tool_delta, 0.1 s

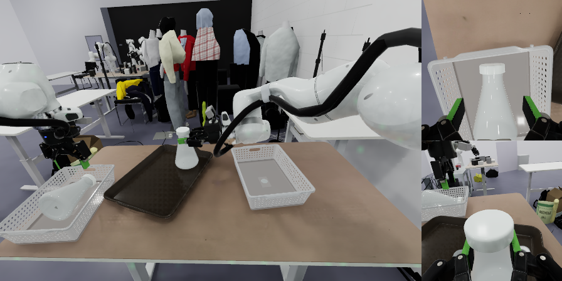R -136 356 680, -99 11 9, 9 0 100, 49. L -504 379 531, 0 100 2, 100 0 -8, 88. Camera 496, -2 48 88, 100 5 0

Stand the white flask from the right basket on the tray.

R498499500500500500460 L498500509500497500481
